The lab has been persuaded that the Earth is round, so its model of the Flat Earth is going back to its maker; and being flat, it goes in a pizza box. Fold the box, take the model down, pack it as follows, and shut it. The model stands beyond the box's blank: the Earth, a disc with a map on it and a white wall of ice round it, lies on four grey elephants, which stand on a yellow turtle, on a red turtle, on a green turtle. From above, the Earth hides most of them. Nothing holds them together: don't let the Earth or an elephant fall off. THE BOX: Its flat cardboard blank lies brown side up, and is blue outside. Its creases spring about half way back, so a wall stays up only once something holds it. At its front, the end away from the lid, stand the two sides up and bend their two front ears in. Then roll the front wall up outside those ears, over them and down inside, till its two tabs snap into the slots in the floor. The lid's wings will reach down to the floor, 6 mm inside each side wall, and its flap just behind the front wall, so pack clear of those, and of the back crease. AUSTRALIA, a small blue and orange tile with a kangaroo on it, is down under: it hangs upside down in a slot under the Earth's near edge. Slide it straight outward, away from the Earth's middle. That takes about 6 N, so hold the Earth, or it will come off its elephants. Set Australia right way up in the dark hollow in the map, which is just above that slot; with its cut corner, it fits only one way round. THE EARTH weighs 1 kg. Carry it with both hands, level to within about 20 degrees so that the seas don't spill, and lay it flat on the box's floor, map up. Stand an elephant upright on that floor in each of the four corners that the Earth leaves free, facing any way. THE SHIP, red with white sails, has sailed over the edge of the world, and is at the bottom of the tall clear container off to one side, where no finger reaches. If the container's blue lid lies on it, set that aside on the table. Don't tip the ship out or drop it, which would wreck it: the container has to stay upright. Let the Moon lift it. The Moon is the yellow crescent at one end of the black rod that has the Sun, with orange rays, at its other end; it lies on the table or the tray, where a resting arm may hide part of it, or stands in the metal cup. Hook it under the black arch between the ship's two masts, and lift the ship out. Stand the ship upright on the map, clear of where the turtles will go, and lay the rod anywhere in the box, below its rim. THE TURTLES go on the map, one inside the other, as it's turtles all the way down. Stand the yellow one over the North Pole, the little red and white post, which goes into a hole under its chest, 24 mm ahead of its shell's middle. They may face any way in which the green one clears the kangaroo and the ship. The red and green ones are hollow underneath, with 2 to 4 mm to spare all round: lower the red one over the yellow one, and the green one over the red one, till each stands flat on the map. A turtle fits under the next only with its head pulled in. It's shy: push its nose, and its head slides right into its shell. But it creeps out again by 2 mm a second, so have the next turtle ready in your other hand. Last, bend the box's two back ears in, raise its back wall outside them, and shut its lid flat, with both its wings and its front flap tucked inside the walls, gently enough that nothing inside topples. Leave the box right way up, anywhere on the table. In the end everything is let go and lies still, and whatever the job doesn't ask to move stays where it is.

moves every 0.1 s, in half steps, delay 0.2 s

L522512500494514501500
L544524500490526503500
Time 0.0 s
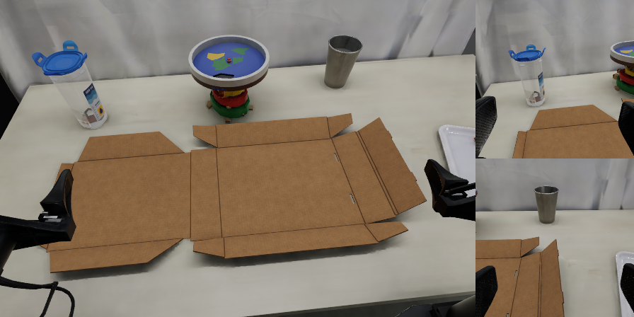C550 R584590318496526597600498504100 L433579307493513599599514506100

L562532500482538504494
L568538500477540506494
L568540500471540509494
L566536500471538511500
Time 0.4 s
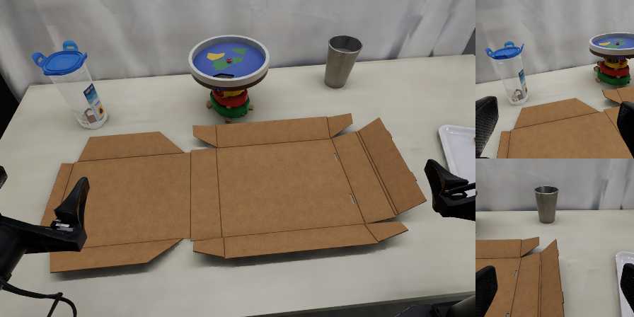C550 R584590318496526597600498504100 L442583307509521597598516487095

L564530500469536511495
L562528498469534511500
L560526497469530513500
L556526499471528515500
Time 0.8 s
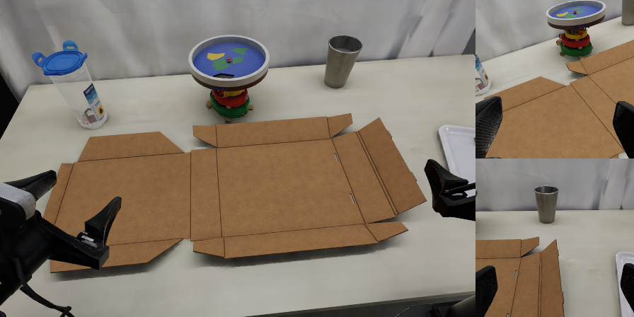C550 R584590318496526597600498504100 L451589306525536590592519467090

L558526499470528517495
L562528498470530517495
L564530498470530521494
L564530498472528524500
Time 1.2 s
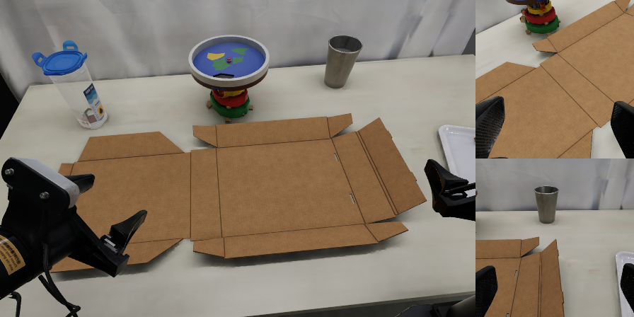C550 R584590318496526597600498504100 L460593306535554577583520448086

L566530498474528524495
L568532498476528526500
L566532498478526524495
L564530498480524522500
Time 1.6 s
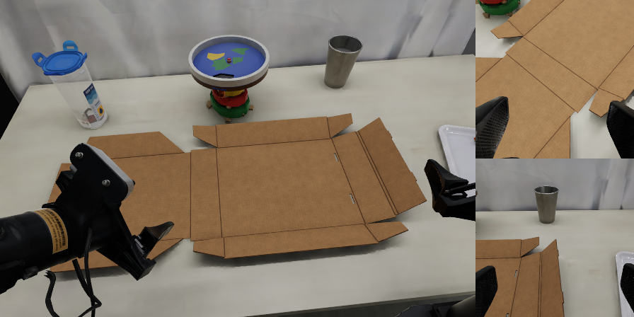C550 R584590318496526597600498504100 L472599305539572558568520430079

L566532498484522523495
L570536498484524525500
L574538499486524525494
L574538499488524525495
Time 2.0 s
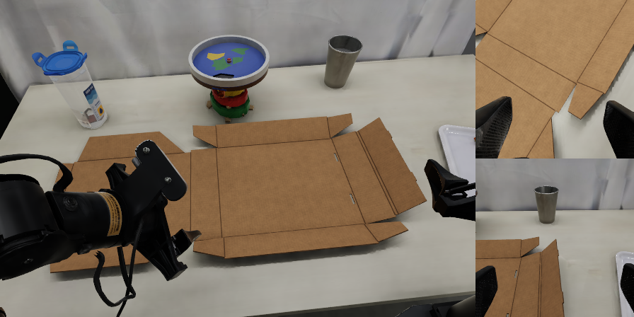C550 R584590318496526597600498504100 L482605305535582545554521419073

L577538497492524523494
L574538499494524524500
L574538499496522522495
L574538499498520520500
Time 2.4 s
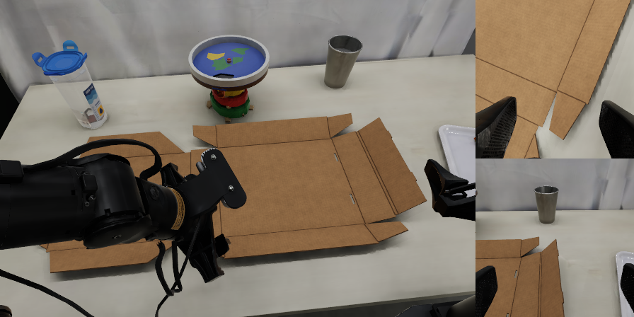C550 R584590318496526597600498504100 L493611305530589536542522412067

L575538497500518518494
L575540497501516516500
L574538499503516514494
L574538499505514514500
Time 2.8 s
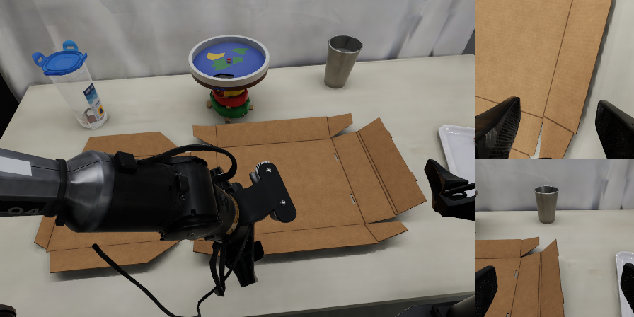C550 R584590318496526597600498504100 L505617305524592532528525407060

L574538499505514512494
L572538498507512511500
L548526498505508507500
L542522498505506507500
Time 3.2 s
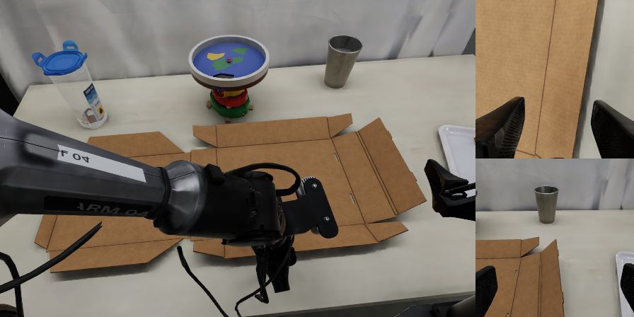C550 R584590318496526597600498504100 L518623305520593532518528406053

L538520497503506506500
L540522498503506506500
L532518497504504504500
L526514498504504504494
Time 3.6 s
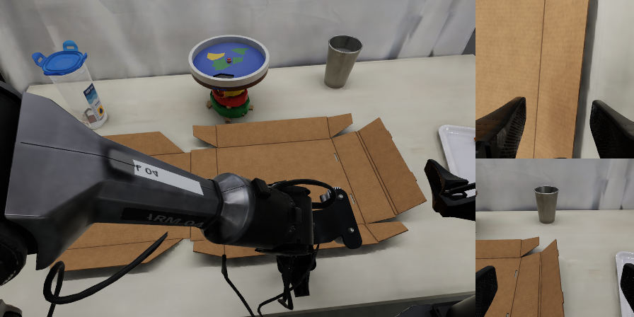C550 R584590318496526597600498504100 L525627305519592533513531406052

L522512498504502502494
L520512498
L518510498504502502500
L518510498
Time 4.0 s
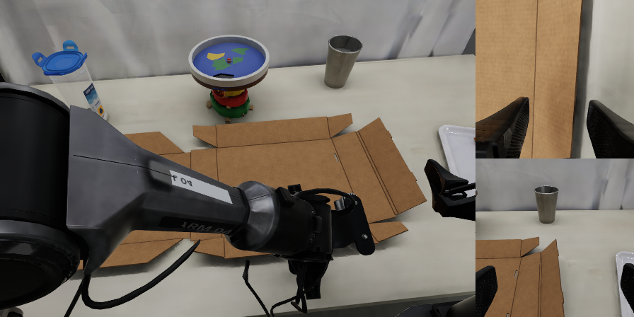C550 R584590318496526597600498504100 L529629305519592534510533406047

L518510498
L516510497502502502500
L510506497
L506504497
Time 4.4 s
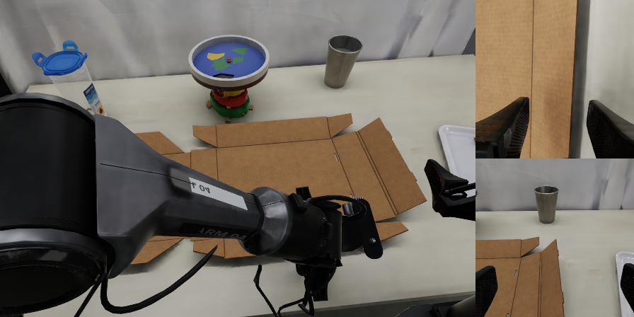C550 R584590318496526597600498504100 L533631305519592535509534406047

L502502498
L502502498
L502504498
L502504498
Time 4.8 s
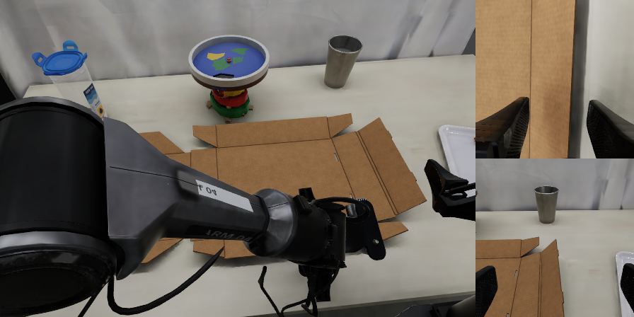C550 R584590318496526597600498504100 L533631305519592535508534406047

hold
hold
hold
hold
hold
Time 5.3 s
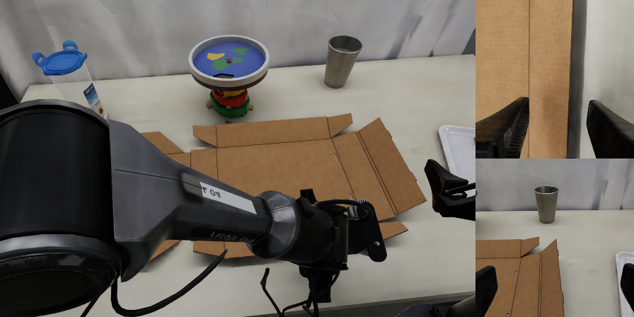C550 R584590318496526597600498504100 L534632304519592536508535407047

R480508496495492512484 L499516506
R461514492490482523484 L497532514
R441520487485474533476 L496534522500500500487
R435520484483472537483 L498526526500500498487
R439526481479476532479 L498500528500498498478
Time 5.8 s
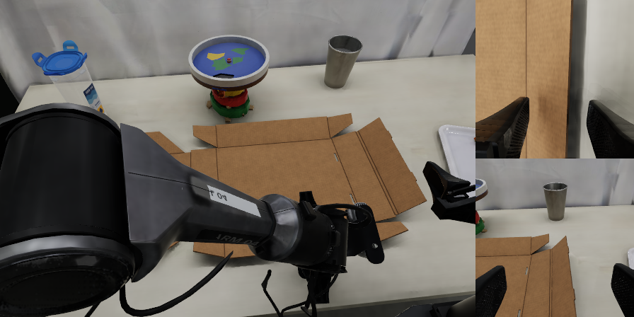C550 R580591317489528595599505510080 L533634305517592536507535407044

R444532477473478528486 L498480526500498498484
R458548478463482513488 L500470528500500498473
R468560479456486502494 L497466532500500498480
R476562482454488494491 L498474524498500498487
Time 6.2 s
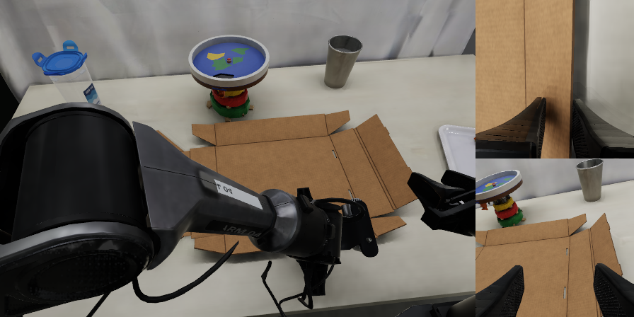C550 R571596314471535589594525521054 L533635309517591536507536407017

R478560482455488492493 L495498510498504502493
R475552484455490492489 L480510482490504501500
R473546484455490492492 L461514468484504501500
R471536485455492492489 L445514461478506500500
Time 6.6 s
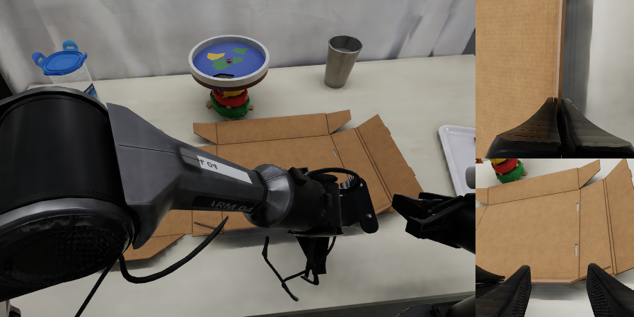C550 R566607311466560572594529520040 L533630314518591538509537407002

R469532485457496492492 L435516462476502502498
R469530485457498490487 L429516462472500502498
R471532485459498488490 L427516463470496501498
R483522490471498491495 L442516473476496502498
